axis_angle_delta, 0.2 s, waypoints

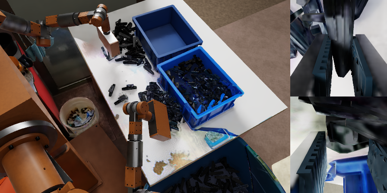R 480 -220 23, 57 -37 -74, 55 83 1, 26. L 488 292 52, 0 0 -100, -14 -99 0, 12. Camera 113 -465 988, 32 40 -86, 78 -63 0

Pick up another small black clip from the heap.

right position: 0.0 0.0 0.0; rotation: 0.89 -0.33 0.32 0.1; gripper: 0.5
left position: 0.0 0.0 0.0; gripper: 0.0
